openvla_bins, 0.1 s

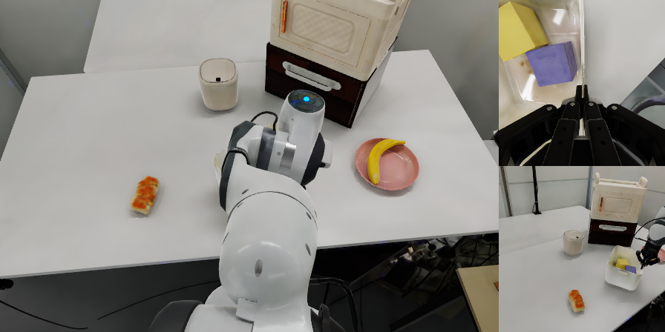R 87 59 950, -6 53 85, 58 71 -40, 3. Camera 944, -1 -56 -83

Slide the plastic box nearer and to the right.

133 131 127 128 128 128 1
